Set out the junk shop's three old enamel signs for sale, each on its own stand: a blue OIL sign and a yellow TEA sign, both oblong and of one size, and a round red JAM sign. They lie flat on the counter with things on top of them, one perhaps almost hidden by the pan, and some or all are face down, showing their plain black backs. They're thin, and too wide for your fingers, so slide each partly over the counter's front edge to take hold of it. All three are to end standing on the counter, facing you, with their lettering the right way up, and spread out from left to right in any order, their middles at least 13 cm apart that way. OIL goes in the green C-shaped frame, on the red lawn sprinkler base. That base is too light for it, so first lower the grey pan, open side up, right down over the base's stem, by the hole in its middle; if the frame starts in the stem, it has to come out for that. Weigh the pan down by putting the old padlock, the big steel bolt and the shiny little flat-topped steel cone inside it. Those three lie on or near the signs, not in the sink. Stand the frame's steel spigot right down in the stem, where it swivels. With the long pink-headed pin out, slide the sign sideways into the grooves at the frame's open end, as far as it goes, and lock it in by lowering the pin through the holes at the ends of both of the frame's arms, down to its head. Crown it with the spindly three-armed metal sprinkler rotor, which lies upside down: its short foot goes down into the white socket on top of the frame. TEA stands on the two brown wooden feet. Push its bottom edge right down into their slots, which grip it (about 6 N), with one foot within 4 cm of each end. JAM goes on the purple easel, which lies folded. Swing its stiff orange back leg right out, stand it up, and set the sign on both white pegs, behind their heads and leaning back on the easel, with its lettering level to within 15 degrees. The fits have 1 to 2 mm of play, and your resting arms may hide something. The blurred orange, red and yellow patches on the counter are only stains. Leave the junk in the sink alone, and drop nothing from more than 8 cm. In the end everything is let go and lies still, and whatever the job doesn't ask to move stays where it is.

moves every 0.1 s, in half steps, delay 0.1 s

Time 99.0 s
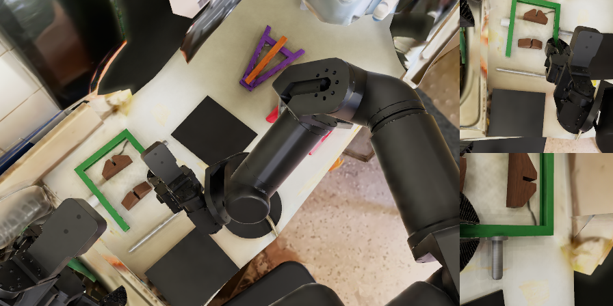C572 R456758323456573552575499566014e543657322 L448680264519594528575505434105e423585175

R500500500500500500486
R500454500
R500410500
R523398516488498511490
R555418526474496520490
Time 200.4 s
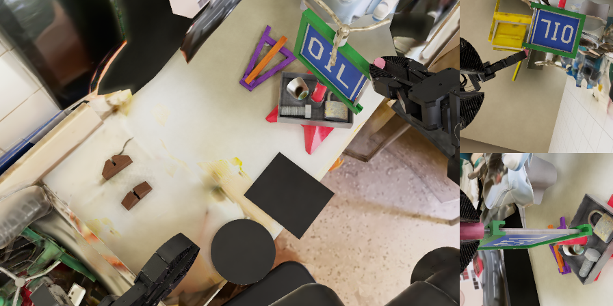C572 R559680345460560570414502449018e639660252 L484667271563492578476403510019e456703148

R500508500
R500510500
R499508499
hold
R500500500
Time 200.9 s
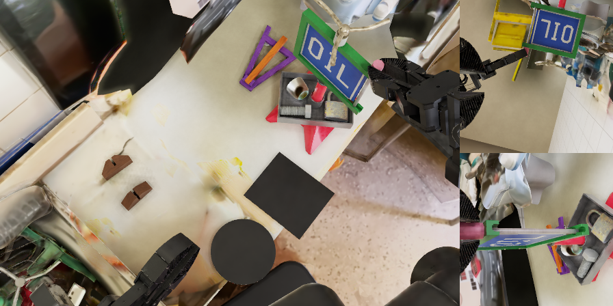C572 R559681345460560570414501449018e638662251 L484667271563492578476403510019e456703148

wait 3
R508500510500496500490
R516500518500494500490
R522500523500494500490
R519500520
R517500520500496500490
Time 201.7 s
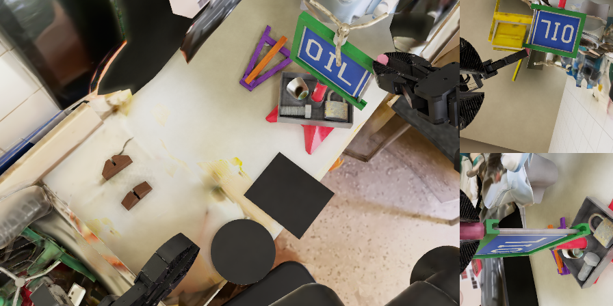C572 R562681349457560568416501446018e638663253 L484667271563492578476403510019e456703148

R514500523500492500490
R516500528500492500490
R511500524
R508500524500496500490
R507500525500492500490
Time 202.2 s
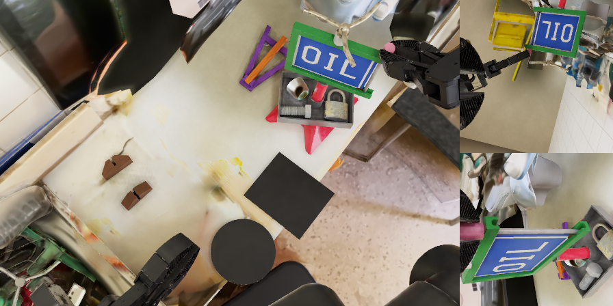C572 R565681355452559565420501440018e638664256 L484667271563492578476403510019e456703148

R507502528500492500490
R505502524e505482510
R503502524500494500490e506478511
R501502525499492499490
R499502528499492499490
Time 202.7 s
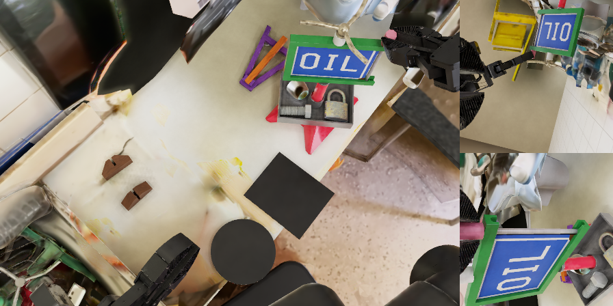C572 R566681361449559562424502435018e638661260 L484667271563492578476403510019e456703148

R498502523500494500490
R498502523500494500490
R496502526500494500490
R493502529500492500490
R493502523500494500490
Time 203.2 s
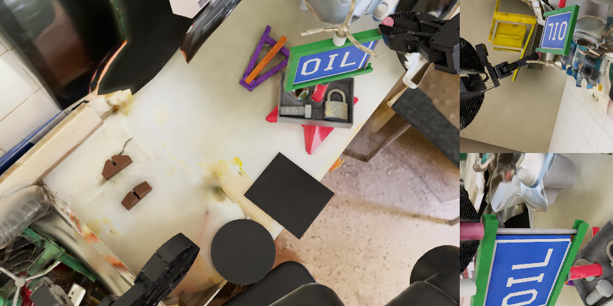C572 R565681367445559559428502430018e638659265 L484667271563492578476403510019e456703148

R491502522499494499490
R487502523499492499490
R486502528500492500490
R490502520
R496502510500498500515
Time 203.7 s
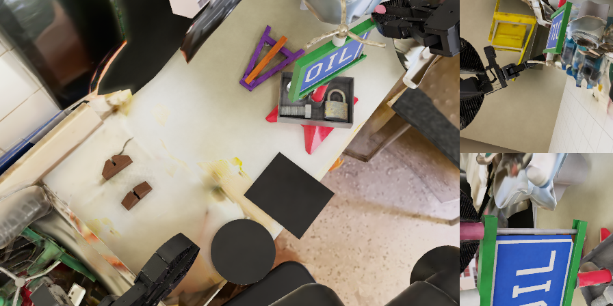C572 R562681373441559555432502426018e637656271 L484667271563492578476403510019e456703148

R500502503500500500515
R500502500500500500513
R500500500500500500507
hold
hold
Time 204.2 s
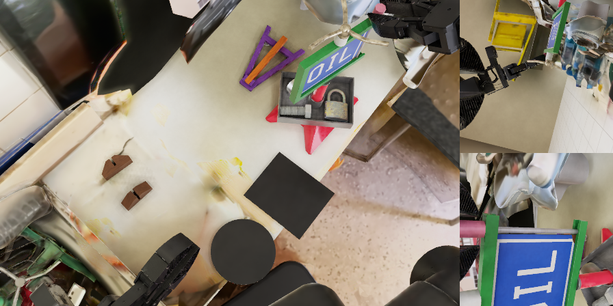C572 R562681373441560555433501426029e638656270 L484667271563492578476403510019e456703148

hold
R520480483
R539460465
R545454465
R537460471
R520478483
R508490497
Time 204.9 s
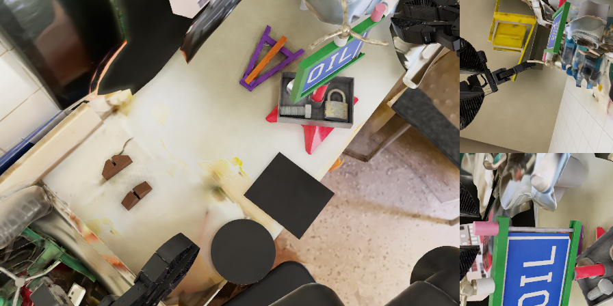C572 R570673366441559555433502426029e639656266 L484667271563492578476403510019e456703148

hold
hold
L495514512492500515540
L488526522484502529540
L486524525485502535540
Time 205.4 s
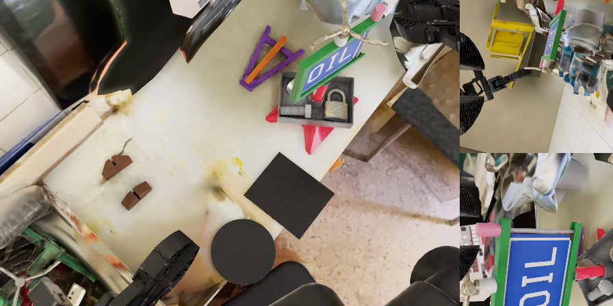C572 R570673366441559555433502426029e639656265 L482671273563503578485402516046e451702150

L487522523485502535540
L488524525482502535535
L488524525483502536524
L487524526485502535511
L487524526485502535500
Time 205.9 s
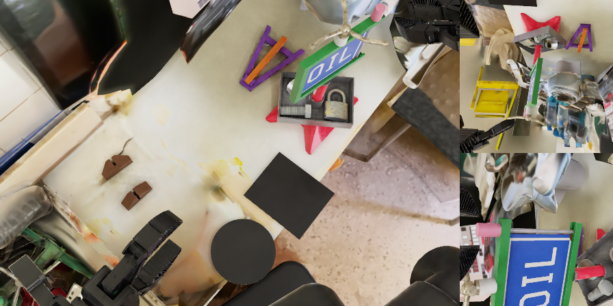C572 R570673366441559555433502426029e639656265 L479678279558535574515406532092e433699161

L486526528485502535500
L486526528485502535500
L483528528482502535500
L483528528482502535500
L483530531485502535500
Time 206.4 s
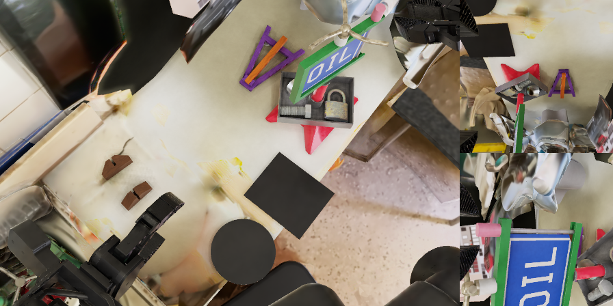C572 R570673366441559555433502426029e639656265 L474687285543563565543422547092e421693178

L485530532485502535500e453454570
L482534532483502533500e451446569
L475540531483502536500
L476544532482502535500
L479544535483502533500e481456575
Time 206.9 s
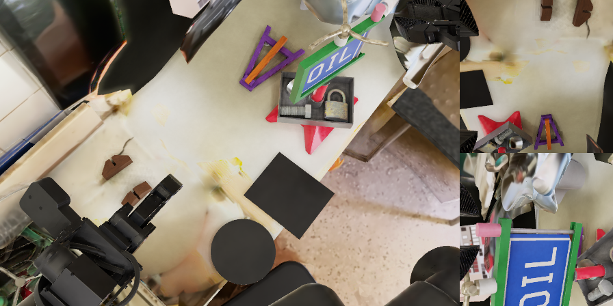C572 R570673366441559555433502426029e639656265 L468697292521582553563447556092e413684195

L474548538483502533500e469434567
L464552537482500535500
L476536524488500522500
L479536524491502519500
L470548530488502522500e495462541
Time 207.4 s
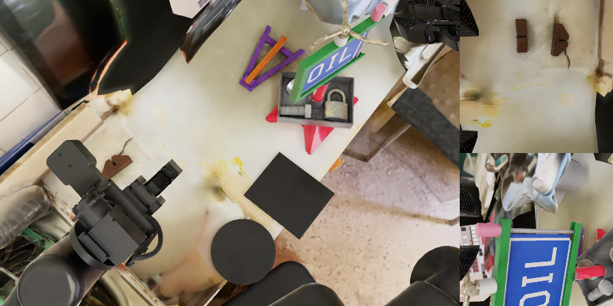C572 R570673366441559555433502426029e639656265 L461708300502591542573470561092e410674209

L469552531487500523500e498460547
L466550531490500520500
L466554531492500517500
L463558532491500516500
L480536519495500509500e497466524
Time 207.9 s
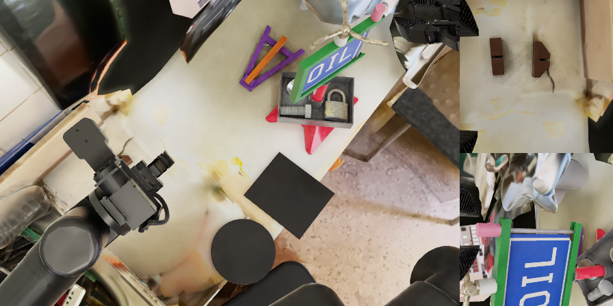C572 R570673366441559555433502426029e639656265 L453722308486593534577489563092e411669218

L480536519496500507500e494458522
L464544524496502510500
L459560528495500512500
L475538518497500506500
L480538517497500503500e504484517
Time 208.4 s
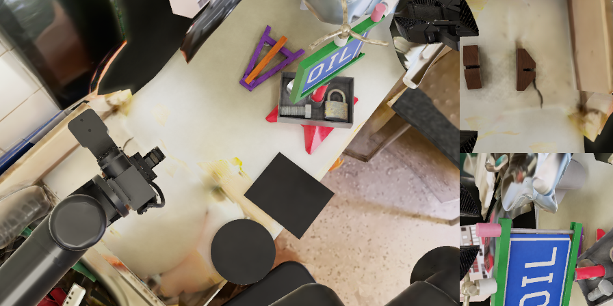C572 R570673366441559555433502426029e639656265 L446733313480593531578495563092e412665223

L471548523497500503500e507482522
L463554523497500506500
L474536517
L481530512497500503500
L482530514
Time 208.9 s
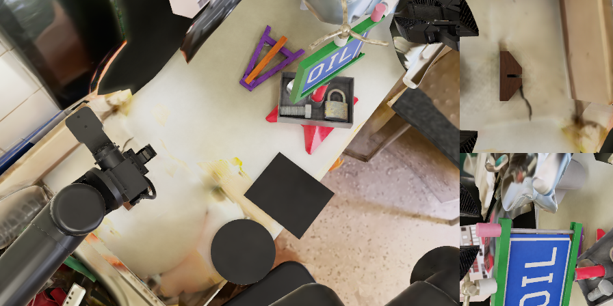C572 R570673366441559555433502426029e639656265 L439743318478593530578498563092e414664227

L484530512
L486524509
L490520508
L493516507
L495514506
